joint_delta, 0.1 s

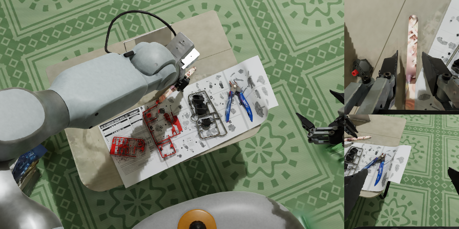R joints -107 80 72 136 12 -35 -46, 302 -327 198, 78 23 -59, 28 -96 0, 92. L joints -29 -81 97 -77 -102 34 -5, 498 -78 25, 14 -27 -95, -89 -46 -1, 29. Camera 174 47 1138, 20 -6 -98, -29 -96 0

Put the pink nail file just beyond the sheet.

L512491503514505495503501
